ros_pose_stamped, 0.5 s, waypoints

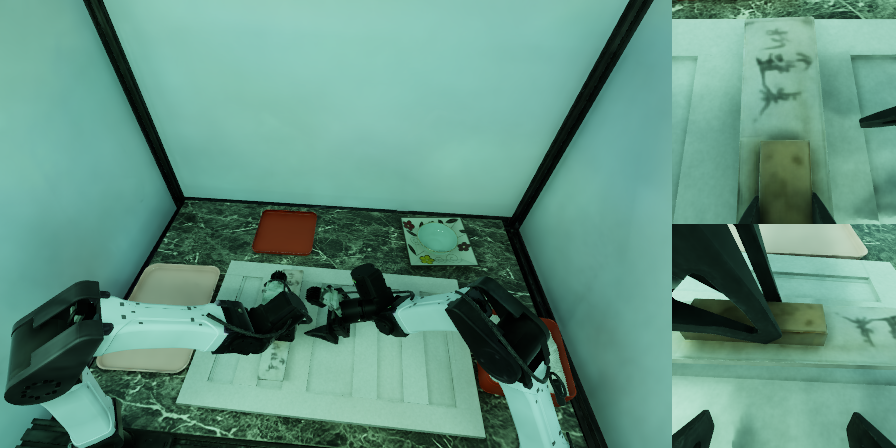R 303 51 52, 2 89 -45, 100 0 4, 80. L 290 123 73, 66 -5 -75, -3 -100 4, 29. Camera -111 -31 817, 69 5 -72, 8 -100 1
right_pose: {position: {x: 0.3027, y: 0.0515, z: 0.0524}, orientation: {x: -0.593, y: -0.611, z: -0.383, w: 0.359}}
right_gripper: {position: 0.0800}
left_pose: {position: {x: 0.2896, y: 0.1230, z: 0.0730}, orientation: {x: 0.934, y: -0.006, z: 0.356, w: 0.025}}
left_gripper: {position: 0.0287}

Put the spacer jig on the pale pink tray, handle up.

right_pose: {position: {x: 0.3072, y: 0.0240, z: 0.1294}, orientation: {x: -0.560, y: -0.612, z: -0.427, w: 0.360}}
right_gripper: {position: 0.0797}
left_pose: {position: {x: 0.2915, y: 0.1288, z: 0.0956}, orientation: {x: 0.931, y: -0.001, z: 0.364, w: 0.038}}
left_gripper: {position: 0.0183}
